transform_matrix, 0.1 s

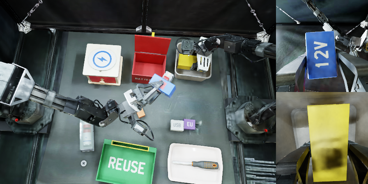R 252 -234 41, 4 26 -96, 99 -12 1, 58. L 41 -61 296, 43 -87 25, 12 -22 -97, 48. Camera -182 12 923, 30 0 -95, 4 -100 1
right matrix: 0.113 0.993 0.037 0.252 0.958 -0.118 0.260 -0.234 0.263 0.006 -0.965 0.041; gripper: 0.058
left matrix: -0.893 0.119 0.434 0.041 -0.450 -0.219 -0.866 -0.061 -0.008 -0.968 0.249 0.296; gripper: 0.048

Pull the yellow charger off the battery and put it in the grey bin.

right matrix: 0.105 0.994 0.032 0.247 0.963 -0.110 0.246 -0.236 0.248 0.005 -0.969 0.028; gripper: 0.045
left gripper: 0.035
